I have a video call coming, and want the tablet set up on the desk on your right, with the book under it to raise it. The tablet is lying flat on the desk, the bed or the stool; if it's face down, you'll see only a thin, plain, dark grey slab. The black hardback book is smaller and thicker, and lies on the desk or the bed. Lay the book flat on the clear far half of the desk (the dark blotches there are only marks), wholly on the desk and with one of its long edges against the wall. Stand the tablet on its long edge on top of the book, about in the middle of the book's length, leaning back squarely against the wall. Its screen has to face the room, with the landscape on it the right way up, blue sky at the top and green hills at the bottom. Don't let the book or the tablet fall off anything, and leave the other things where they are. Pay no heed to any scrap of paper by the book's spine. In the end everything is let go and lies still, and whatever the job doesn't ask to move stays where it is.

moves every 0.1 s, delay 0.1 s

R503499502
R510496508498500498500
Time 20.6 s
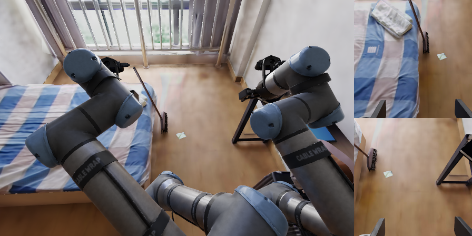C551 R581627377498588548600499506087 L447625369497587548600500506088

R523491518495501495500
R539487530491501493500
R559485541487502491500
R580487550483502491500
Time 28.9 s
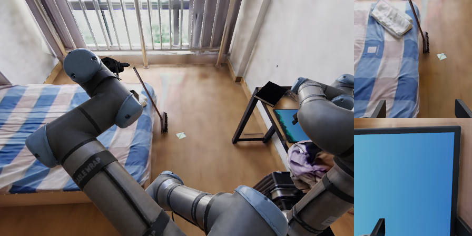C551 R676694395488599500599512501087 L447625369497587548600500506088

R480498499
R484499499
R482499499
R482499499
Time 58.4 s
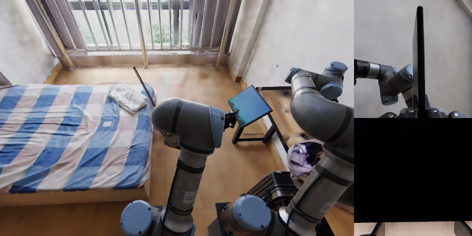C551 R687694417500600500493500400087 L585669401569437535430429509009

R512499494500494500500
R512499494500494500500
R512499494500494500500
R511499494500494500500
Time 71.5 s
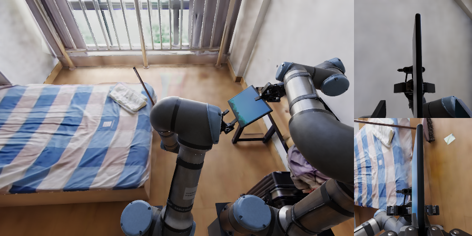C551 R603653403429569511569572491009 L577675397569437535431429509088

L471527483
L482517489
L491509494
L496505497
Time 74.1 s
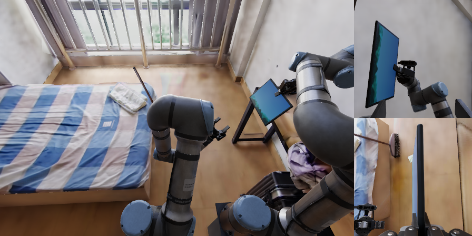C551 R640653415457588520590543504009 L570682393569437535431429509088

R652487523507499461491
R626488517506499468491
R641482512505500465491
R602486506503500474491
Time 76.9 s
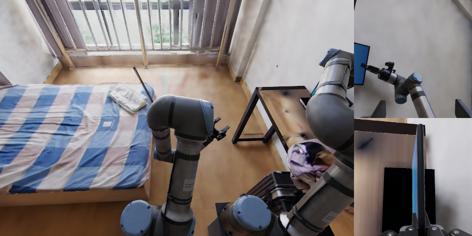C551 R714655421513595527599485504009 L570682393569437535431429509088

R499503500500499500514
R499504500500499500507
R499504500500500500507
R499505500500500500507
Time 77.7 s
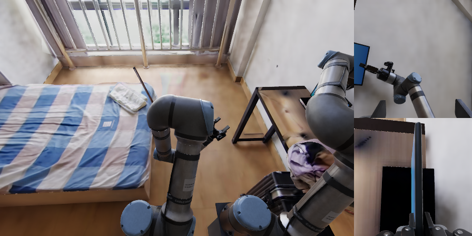C551 R715656421516595527598482505016 L570682393569437535431429509088

R512493500500500487506
R512493500501500487506
R512493500501500487508
R511493501501500487508
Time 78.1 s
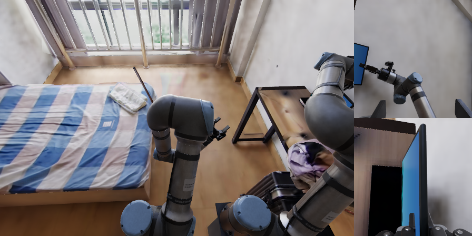C551 R719655421526593528596472505021 L570682393569437535431429509088

R511494501501500486500
R511494501501500486500
R511495500501500486500
R511495500500500486500
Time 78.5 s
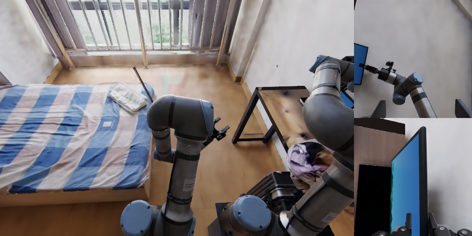C551 R722654421536589528592461504024 L570682393569437535431429509088

R510496500500500488506
R509496500500500489506
R509497500500500492508
R508497500500500495507
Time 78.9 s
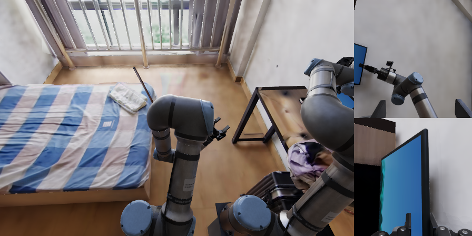C551 R724654421545585528588452504029 L570682393569437535431429509088

R506495500500500497500
R503493500
R502491500
R501489500
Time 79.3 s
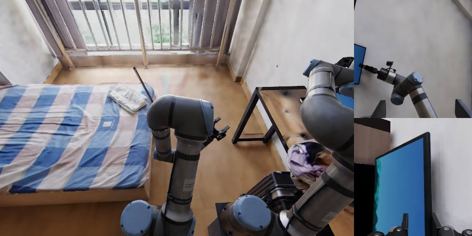C551 R726652421547584529587450504032 L570682393569437535431429509088

R500487500
R500485500
R500482500
R500479500
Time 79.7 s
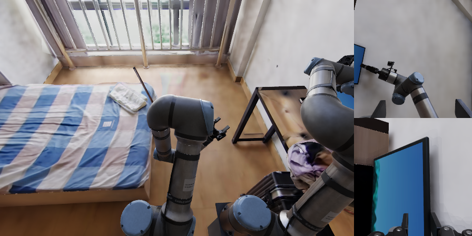C551 R726650421547584528587450504032 L570682393569437535431429509088

R500483499
R499486499
R499491499
R499494499
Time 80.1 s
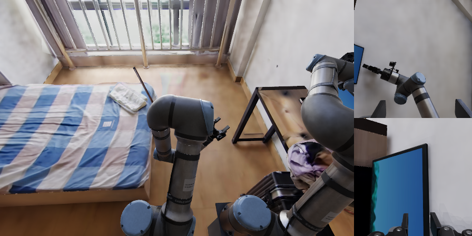C551 R726646421547584528587450504032 L570682393569437535431429509088

R499496499
R499496500
R500497500
R500497500
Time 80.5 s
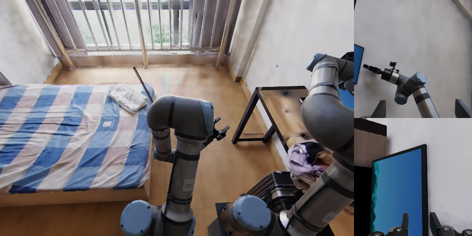C551 R726646421547584528587450504032 L570682393569437535431429509088

R500498500
R497498500
R494497499
R488495499
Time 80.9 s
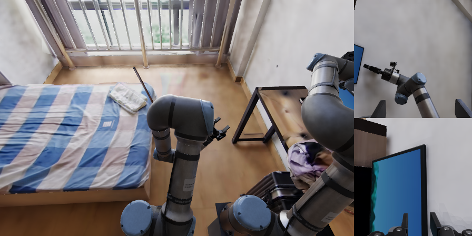C551 R726645421547584528586450504032 L570682393569437535431429509088

R483494499
R481495499
R479494499
R478493499
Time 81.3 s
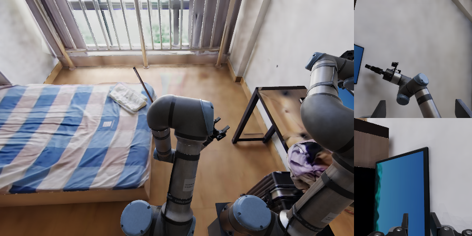C551 R722644421547583529586450504032 L570682393569437535431429509088

R478492499
R479490499500500500540
R480488498500500500540
R482487498500500500540
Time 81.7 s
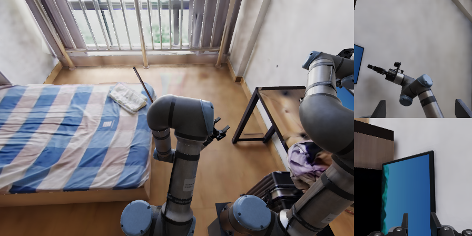C551 R717642421547583529586450504032 L570682393569437535431429509088

R484485499500500500540
R485483499500500500540
R486482499500500500526
R487480499500500500516
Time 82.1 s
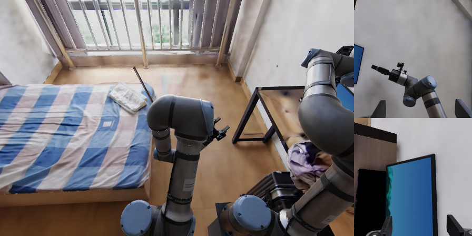C551 R714638421547583529586450504072 L570682393569437535431429509088

R488478499500500500515
R489479500
R491481500
R492484500
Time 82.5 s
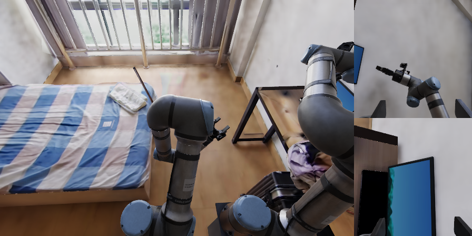C551 R711633421547583529586450504087 L570682393569437535431429509088

R495488500
R496492500
R498495500
R498497500
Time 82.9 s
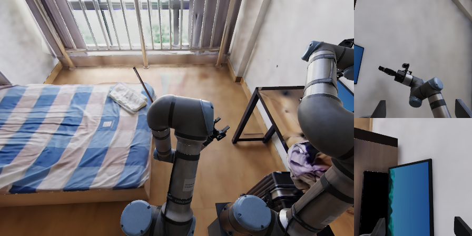C551 R710631420547584528586450504087 L570682393569437535431429509088

R499498500
hold
hold
hold
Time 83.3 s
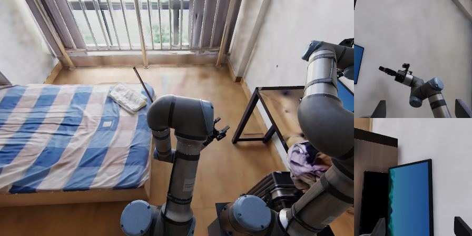C551 R710631420547584528586450504087 L570682393569437535431429509088

hold
hold
hold
hold
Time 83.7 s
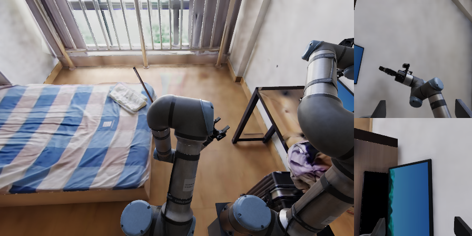C551 R710630420547583529586450504087 L570682393569437535431429509088

hold
hold
hold
hold
